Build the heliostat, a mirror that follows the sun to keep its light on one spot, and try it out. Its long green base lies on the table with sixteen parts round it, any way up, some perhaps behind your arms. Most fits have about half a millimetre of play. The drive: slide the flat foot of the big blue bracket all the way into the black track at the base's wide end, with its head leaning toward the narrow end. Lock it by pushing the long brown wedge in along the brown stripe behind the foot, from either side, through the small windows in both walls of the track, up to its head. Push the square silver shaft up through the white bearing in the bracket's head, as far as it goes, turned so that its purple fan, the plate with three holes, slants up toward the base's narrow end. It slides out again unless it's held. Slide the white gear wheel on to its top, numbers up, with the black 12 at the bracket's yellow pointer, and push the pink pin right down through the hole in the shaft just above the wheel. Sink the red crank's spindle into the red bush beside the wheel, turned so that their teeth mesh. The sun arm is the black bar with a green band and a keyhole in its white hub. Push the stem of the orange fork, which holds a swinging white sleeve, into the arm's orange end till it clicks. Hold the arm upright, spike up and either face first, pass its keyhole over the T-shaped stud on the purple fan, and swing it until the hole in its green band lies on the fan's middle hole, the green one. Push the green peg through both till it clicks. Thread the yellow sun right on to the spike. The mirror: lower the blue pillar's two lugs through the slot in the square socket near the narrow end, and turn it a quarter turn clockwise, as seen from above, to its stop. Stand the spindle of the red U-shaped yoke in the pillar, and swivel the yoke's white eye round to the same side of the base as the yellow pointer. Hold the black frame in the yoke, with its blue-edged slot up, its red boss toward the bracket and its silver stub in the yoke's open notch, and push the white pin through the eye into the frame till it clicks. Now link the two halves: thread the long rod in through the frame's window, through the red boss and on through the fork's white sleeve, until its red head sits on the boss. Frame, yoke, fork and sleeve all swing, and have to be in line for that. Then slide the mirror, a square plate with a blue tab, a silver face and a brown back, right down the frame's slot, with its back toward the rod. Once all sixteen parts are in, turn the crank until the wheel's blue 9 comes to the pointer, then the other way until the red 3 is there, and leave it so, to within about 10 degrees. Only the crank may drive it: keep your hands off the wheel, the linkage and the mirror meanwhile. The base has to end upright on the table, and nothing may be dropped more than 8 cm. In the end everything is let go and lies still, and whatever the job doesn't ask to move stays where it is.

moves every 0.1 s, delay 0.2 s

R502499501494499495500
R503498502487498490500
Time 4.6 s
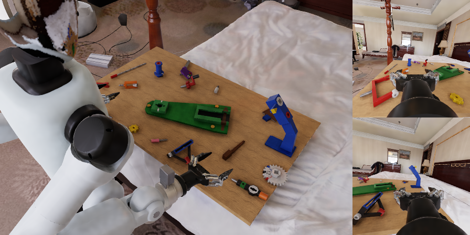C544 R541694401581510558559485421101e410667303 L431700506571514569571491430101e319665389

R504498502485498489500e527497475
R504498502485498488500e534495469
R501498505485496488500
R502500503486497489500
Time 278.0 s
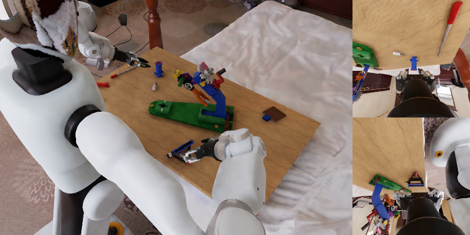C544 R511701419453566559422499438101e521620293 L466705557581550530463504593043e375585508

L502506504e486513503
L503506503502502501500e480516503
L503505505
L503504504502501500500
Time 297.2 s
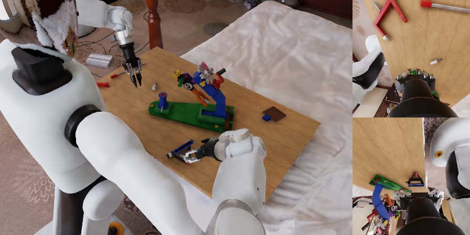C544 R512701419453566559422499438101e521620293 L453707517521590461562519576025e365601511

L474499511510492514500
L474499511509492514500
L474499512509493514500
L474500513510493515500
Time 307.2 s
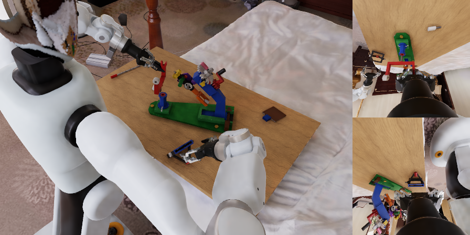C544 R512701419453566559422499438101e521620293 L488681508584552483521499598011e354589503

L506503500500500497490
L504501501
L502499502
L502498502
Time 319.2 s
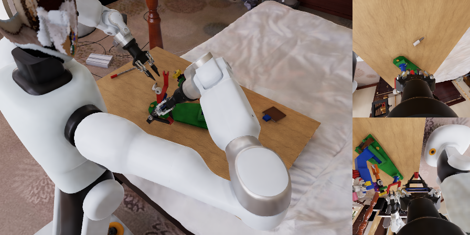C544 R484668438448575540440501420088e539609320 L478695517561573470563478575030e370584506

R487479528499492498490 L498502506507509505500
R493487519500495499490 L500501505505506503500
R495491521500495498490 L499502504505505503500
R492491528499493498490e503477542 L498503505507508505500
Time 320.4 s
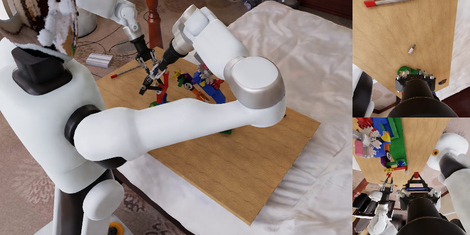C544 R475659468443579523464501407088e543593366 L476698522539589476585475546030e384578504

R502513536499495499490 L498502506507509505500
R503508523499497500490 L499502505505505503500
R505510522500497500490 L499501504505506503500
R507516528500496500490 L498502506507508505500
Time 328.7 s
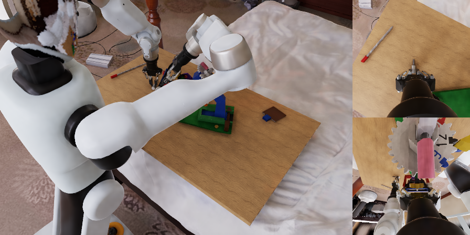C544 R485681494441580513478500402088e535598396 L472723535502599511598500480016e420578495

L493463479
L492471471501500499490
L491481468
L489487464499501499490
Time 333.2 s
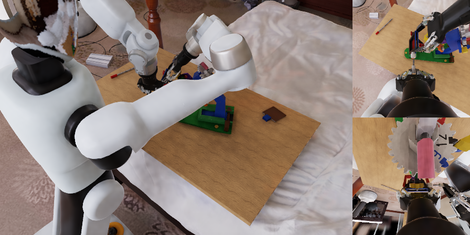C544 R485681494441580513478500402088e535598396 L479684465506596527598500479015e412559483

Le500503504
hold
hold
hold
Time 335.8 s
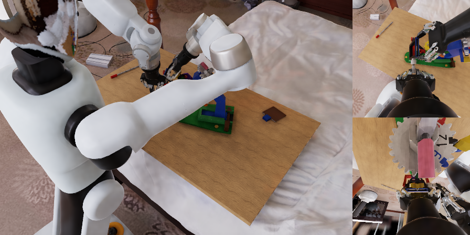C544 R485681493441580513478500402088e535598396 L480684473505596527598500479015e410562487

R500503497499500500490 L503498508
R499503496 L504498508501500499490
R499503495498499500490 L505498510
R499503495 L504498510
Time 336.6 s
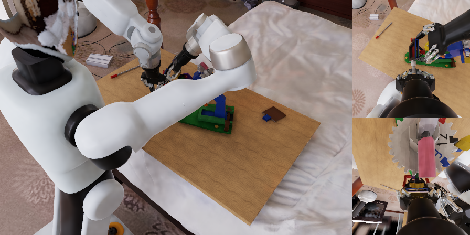C544 R485681493441580513478500402088e535598396 L480684474505596526598501478015e410562487

L501500501500500500516
L501500501500500500516
L500500501500500500513
hold
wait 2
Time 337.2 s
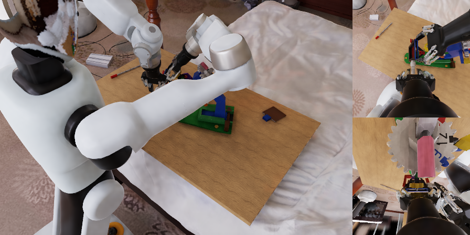C544 R485681493441580513478500402088e535598396 L481684474505596527598501478030e409562487

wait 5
L500488497
L499477494
L497478497494495497500
L493486501487490496500
L489494506484488497500
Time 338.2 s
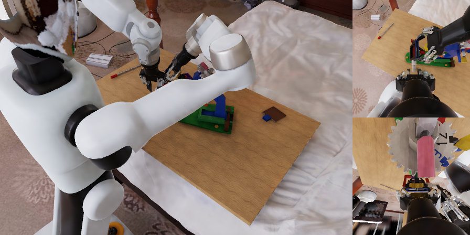C544 R485681493441580513478500402088e535598396 L479678472505597523598500481030e404562488

L490498507485489497500
L490501508485488496500
L490502508485488496500
L490502509485488496500
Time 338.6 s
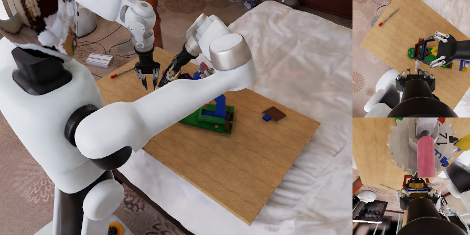C544 R485681493441580513478500402088e535598396 L474677474507600501600493498030e390568497

L490502508485488496500
L490503509485487496500
L491503509485487497500
L491503509485487497500
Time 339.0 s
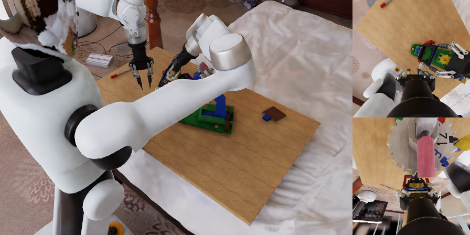C544 R485681493441580513478500402088e535598396 L469678476513597481598490517030e375577503

L490503510486487496500
L490503510486487496500
L491503510485487496500
L491504510486486496500
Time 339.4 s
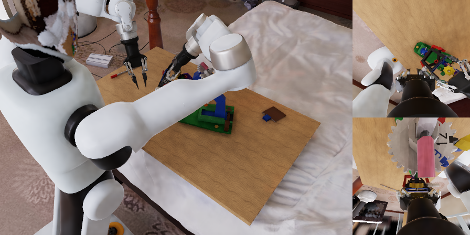C544 R485681493441580513478500402088e535598396 L465679479523590463593491536030e361588505

L490504511486486497500
L490504510486487497500
L490504511486486497500e470530494
L490504510486486497500e471530492
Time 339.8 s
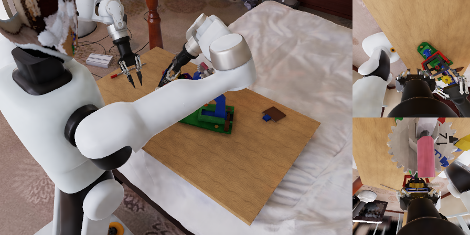C544 R485681493441580513478500402088e535598396 L461681482535580451584496554030e348598505

L491504511486486497500
L491504511486486497500
L490505511486486497500
L490505512487486497500
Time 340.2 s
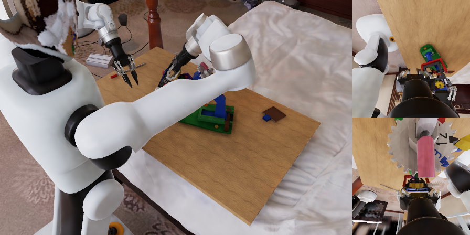C544 R485681493441580513478500402088e535598396 L457682485549567443572506569030e337609501

L490506512487486498500
L490506512486486498500
L490506512486486498500
L490506512487486498500
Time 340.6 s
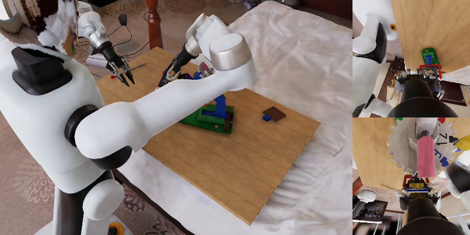C544 R485681493441580513478500402088e535598396 L453684489562552442558519579030e328617495

L490506512487486498500
L489507512486485499500
L489508512486485499500
L489507511486486499500
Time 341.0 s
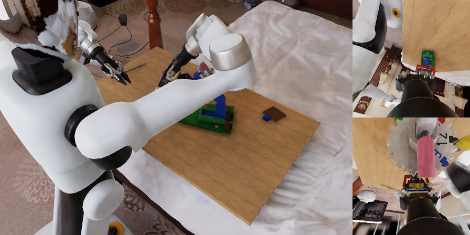C544 R485681493441580513478500402088e535598396 L449685493575539447542534584030e321624489

L489507511486487499500
L490507511487488499500
L492507510489489500500
L493506508491491500500
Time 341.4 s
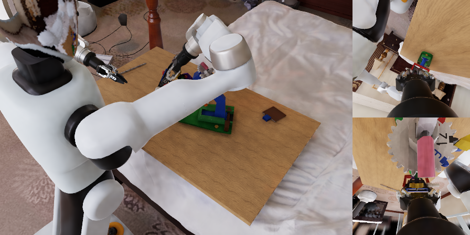C544 R485681493441580513478500402088e535598396 L445687496585527455528550582030e316628482

L496503504495495500500e498496497
L496504504496496501500e498495499
L496503505495495500500
L495503506493493500500
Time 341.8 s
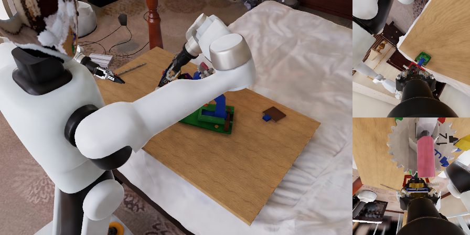C544 R485681493441580513478500402088e535598396 L443688498589522461520558579030e313629479

L494505506493493500500
L497503503496496500500
L499502501
hold
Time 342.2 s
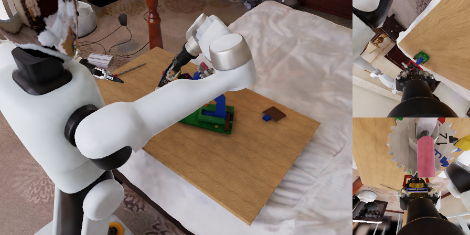C544 R485681493441580513478500402088e535598396 L441689500592519466515564575030e312630477

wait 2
L496503505494495500500
L492504509487490500500
L488508509485488500500
L489508510485487499500
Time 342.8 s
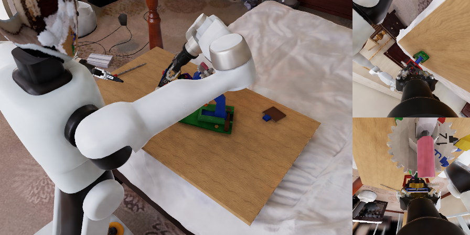C544 R485681493441580513478500402088e535598396 L440689502595515471509571570030e311630474

L489508509485487499500
L489508508485488500500
L490507508485489500500e495497490
L490506508485489499500e496495492
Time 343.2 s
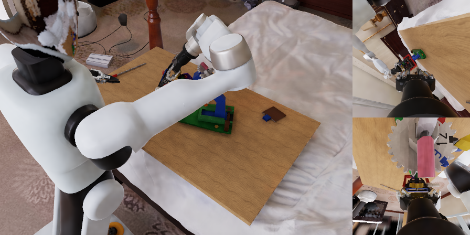C544 R485681493441580513478500402088e535598396 L436692507599510487498585553030e307632468

L490507508485489499500
L490507508484489499500
L490507508484489499500
L490506508484489499500
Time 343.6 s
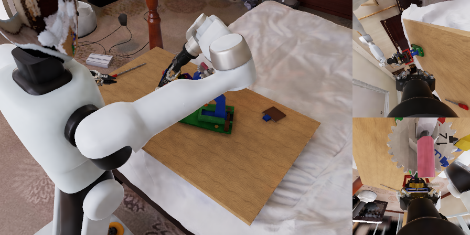C544 R485681493441580513478500402088e535598396 L432694511600507502493595531030e305631464

L490507508484490499500
L490507508484490499500e497495493
L490507508484490499500e497494495
L491506507484491498500
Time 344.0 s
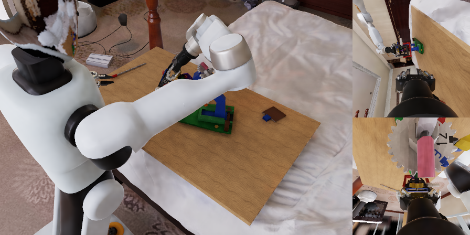C544 R485681493441580513478500402088e535598396 L428697515598508517491599506030e303631459

L491506509484491498500
L491507509484491498500
L490507508484491498500
L491506509484491497500
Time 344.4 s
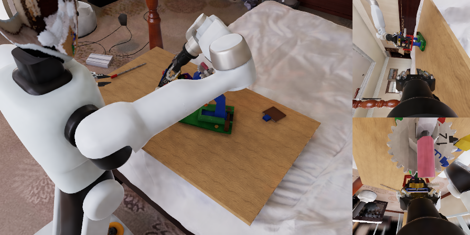C544 R485681493441580513478500402088e535598396 L424699519596510527494599484030e302630457

L491506509484491497500
L491507509484491497500e501491504
L491507509484491496500e501490506
L492508508484493496500
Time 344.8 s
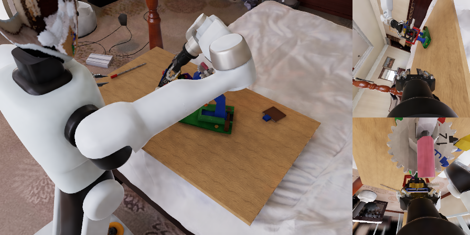C544 R485681493441580513478500402088e535598396 L419702524591515539504590457030e301628455

L492507509484493496500
L492507510484492495500
L493506510484492494500
L493508509484493495500
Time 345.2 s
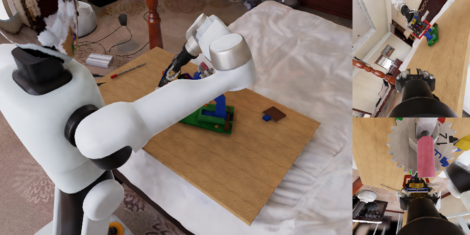C544 R485681493441580513478500402088e535598396 L415705528587519546515579440030e302625456

L493508510485493495500e503493510
L492507511485493494500e503494510
L492508510485493493500
L491509512485492493500
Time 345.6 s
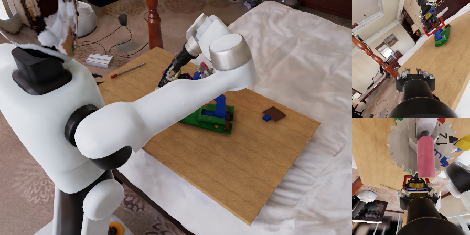C544 R485681493441580513478500402088e535598396 L412708532583523551529560426030e302623458

L492510512485493493500
L491510512485493492500
L491509513486492492500
L491510512486492492500e500507500
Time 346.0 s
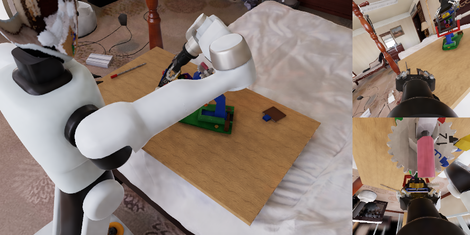C544 R485681493441580513478500402088e535598396 L408712538579526555546534418030e303623461

L491511511486492491500e499510497
L490509513488492491500
L494506509493496495500
L501505508497498498500
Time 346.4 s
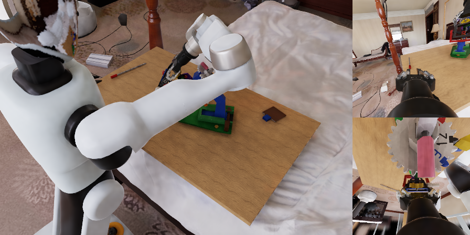C544 R485681493441580513478500402088e535598396 L404716543576527559559510420030e304625462

L504504508498498498500e498515493
L505504507498499498500e497518489
L501503508498498498500
L502503508498498499500
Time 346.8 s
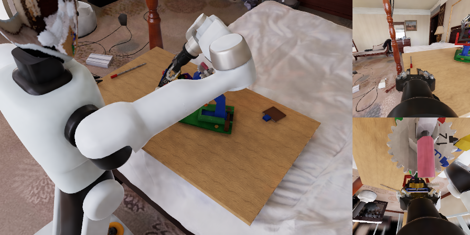C544 R485681493441580513478500402088e535598396 L405717545575527560561504421030e304628462

L503504507498499499500
L503504507498499499500e499514494
L501503504e497516487
L499500503
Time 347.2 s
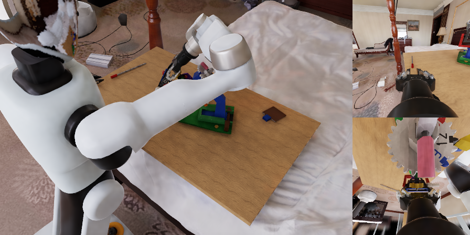C544 R485681493441580513478500402088e535598396 L407719548575528560562501422030e304631461

hold
hold
hold
hold
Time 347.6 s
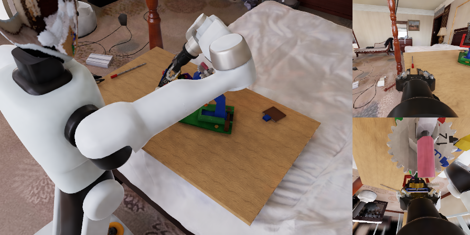C544 R485681493441580513478500402088e535598396 L407719548575528561563500422030e304634459

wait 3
L509504508
L516508515
L516505514
L512505511e506511508
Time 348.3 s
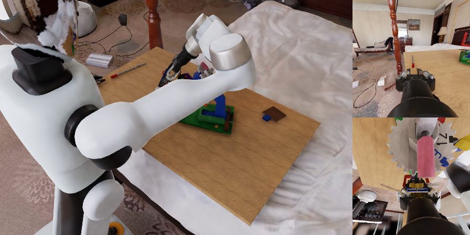C544 R485681493441580513478500402088e535598396 L410720551574528561563500422030e305636462

L510505510e504513503
L509503509
L507503507
L506502506
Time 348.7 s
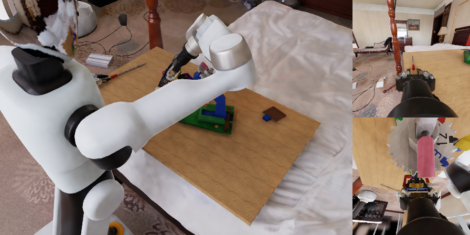C544 R485681493441580513478500402088e535598396 L414722555575528560563500422030e308639467

L505502506e501510498
L505502505e501511496
L505502505
L505502504
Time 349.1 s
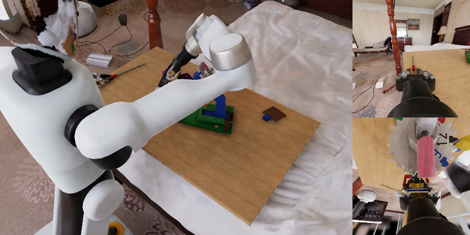C544 R485681493441580513478500402088e535598396 L417723557575528560563501422030e309642468

L502501503
hold
hold
hold
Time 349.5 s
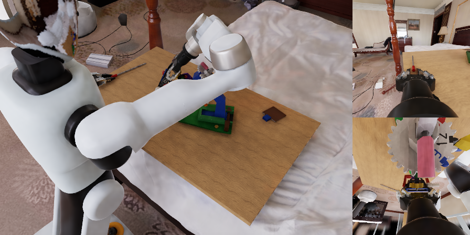C544 R485681493441580513478500402088e535598396 L418724558575528560563500422030e310644468

hold
L500500500500500501470
L500500500500500501470
L501499500500501500481
L501499500500500500487
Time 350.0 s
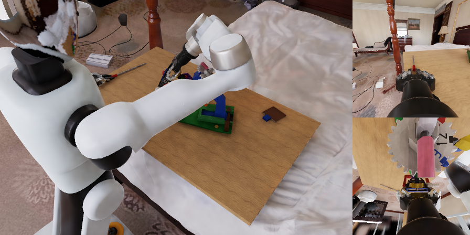C544 R485681493441580513478500402088e535598396 L418724559574529561563501422014e310644468

L500499501500500500487
L501499499500500500487
hold
hold
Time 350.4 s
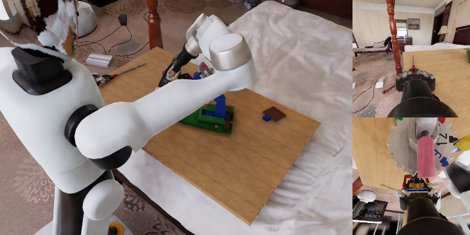C544 R485681493441580513478500402088e535598396 L418724559574529561563501422014e309643468

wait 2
L500488500
L500476500
L498460492501505500490
L495451484501508501490
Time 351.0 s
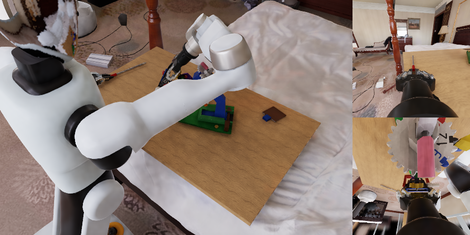C544 R485681493441580513478500402088e535598396 L417720558574529561563501422014e308640465

L490451475501511502490
L490451467501515502490
L492455465501517503490e488478467
L496456464501518504490e492476476
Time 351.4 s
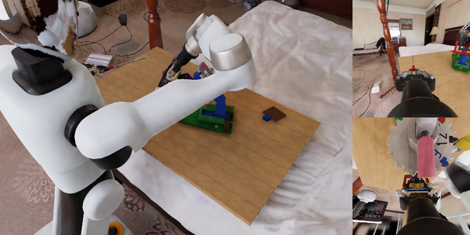C544 R485681493441580513478500402088e535598396 L415702547583532546547502412014e302633454

L502460463500518505490
L506461465501517506490
L512463464501517507490
L516464463500518507490
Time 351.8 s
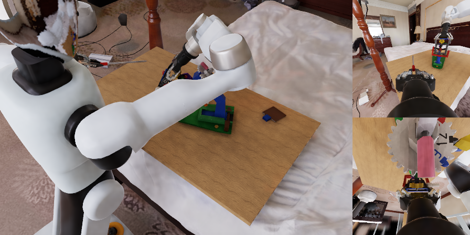C544 R485681493441580513478500402088e535598396 L416686531590538522522505403014e299626446

L523466463500518508490e502484513
L528468464500517509490e504484521
L530476468499514508490
L529482476500511506490
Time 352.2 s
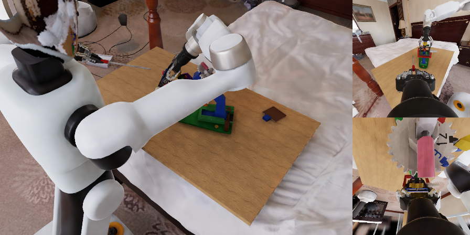C544 R485681493441580513478500402088e535598396 L424673515587550499496504400014e300622449

L527487480499509505490
L519491486500507504490
L517495490500504502490
L517499493500502502490
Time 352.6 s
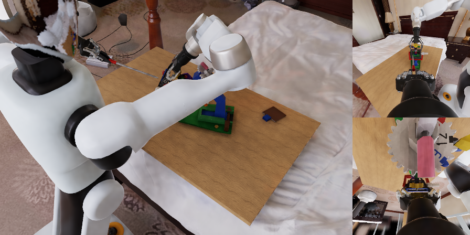C544 R485681493441580513478500402088e535598396 L434667507581557487483502401014e302621458

L517500492499503501490
L513499494e506495514
L510500497500501501490e505494510
L508500497
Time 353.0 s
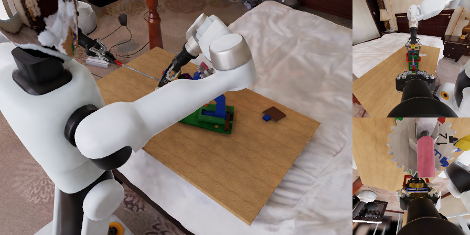C544 R485681493441580513478500402088e535598396 L440667504580558484480501402014e305621464

L508499496500501501490
L507500496
L507500497499502500490
L507500497
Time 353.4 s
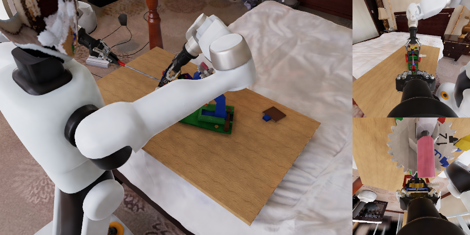C544 R485681493441580513478500402088e535598396 L443667503579559484479501402014e306620467

L504500500
hold
hold
hold
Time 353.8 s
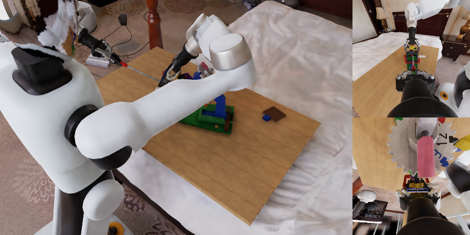C544 R485681493441580513478500402088e535598396 L445667502578559482477501403014e307621469

L502500500500499502490
L504501500501498502490
L504499498
L502499498
L501499499
hold
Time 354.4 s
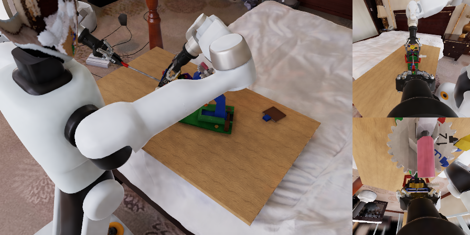C544 R485681493441580513478500402088e535598396 L446668502578561484479501402014e308621470

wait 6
L503501499
R500500500500499499490 L505502498
L506503497499500501490
L506504498
L507504498
